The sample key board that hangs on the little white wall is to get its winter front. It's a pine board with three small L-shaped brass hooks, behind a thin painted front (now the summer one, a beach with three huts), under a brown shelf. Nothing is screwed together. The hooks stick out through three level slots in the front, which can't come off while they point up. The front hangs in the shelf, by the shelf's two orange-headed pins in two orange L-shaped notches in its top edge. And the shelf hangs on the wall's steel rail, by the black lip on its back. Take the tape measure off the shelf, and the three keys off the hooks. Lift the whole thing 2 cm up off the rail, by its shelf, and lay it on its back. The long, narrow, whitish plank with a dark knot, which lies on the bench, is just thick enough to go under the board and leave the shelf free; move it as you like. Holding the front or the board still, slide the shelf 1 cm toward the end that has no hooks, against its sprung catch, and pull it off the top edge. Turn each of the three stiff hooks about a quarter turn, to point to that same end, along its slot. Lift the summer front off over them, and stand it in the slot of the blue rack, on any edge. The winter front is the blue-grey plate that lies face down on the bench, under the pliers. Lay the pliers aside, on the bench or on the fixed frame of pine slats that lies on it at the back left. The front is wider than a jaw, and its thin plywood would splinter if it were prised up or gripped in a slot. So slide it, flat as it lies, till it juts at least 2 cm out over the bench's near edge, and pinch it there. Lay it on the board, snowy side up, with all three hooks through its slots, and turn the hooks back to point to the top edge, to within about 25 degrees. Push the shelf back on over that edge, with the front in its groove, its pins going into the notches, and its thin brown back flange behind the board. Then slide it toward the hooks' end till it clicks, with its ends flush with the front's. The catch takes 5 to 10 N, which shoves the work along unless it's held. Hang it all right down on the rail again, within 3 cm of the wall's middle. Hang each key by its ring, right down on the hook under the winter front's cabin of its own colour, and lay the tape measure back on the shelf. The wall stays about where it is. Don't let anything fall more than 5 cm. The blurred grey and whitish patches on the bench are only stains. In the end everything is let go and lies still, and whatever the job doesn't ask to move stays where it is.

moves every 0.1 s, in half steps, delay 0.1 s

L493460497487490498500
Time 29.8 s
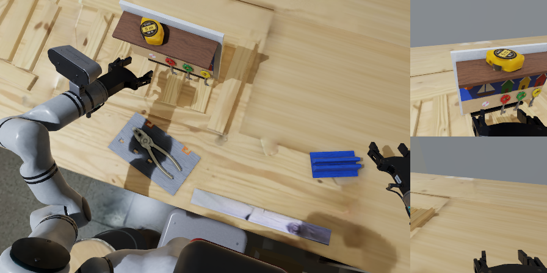C577 R610661281506558581600496495064e578650188 L456659332546556568583500444065e424648241

L485420495477482496500
L487400505480480502500
L495406507478478504500
L509414517481476506500
L515420524483474507500e502388595
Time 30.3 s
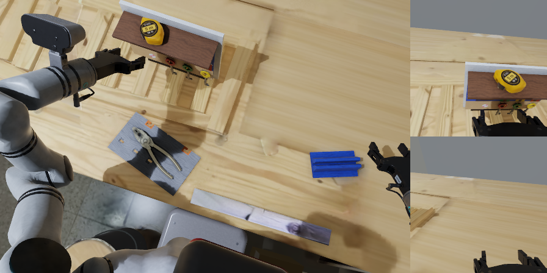C577 R610661281506558581600496495064e578650188 L454642332535570563592487463065e419634262

L524436530485474507500e508392576
L523446536487472509500
L527464536488470510500
L530474531490472510500
L522484520493484505500e516446521
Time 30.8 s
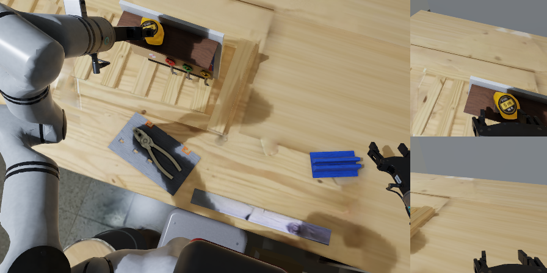C577 R610661281506558581600496495064e578650188 L460631339514581558599489491065e427611280

L521490512493484505500e513448514
L516494509491478508500
L522492508495482507500
L516500501497486507500
L513506495497490505500e511476504
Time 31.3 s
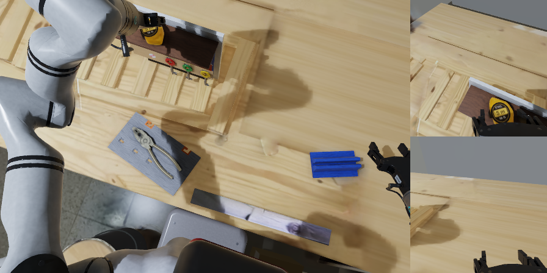C577 R610661281506558581600496495064e578650188 L465629342500585553599494509065e435600284

L513506493495492505500e505472503
L507502497497492505500
L511502496497490505500
L509506494497490505500
L507502497e506484501
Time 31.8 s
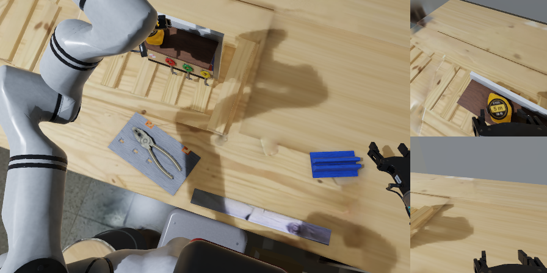C577 R610661281506558581600496495064e578650188 L467631341491586550598499519065e439596285

L504502499e494488501
hold
hold
hold
L500514508500498500500
L499526515
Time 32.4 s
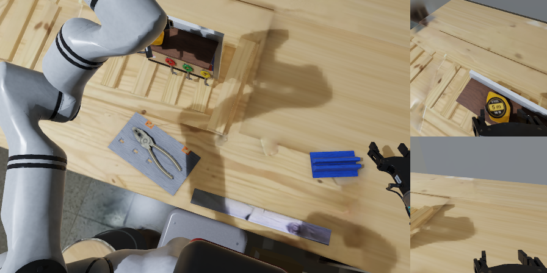C577 R610661281506558581600496495064e578650188 L468632341490586549598500520065e439594285

L496528513
L498522511498498500500
L498520509e487496498
L500518508e484494499
L495510507
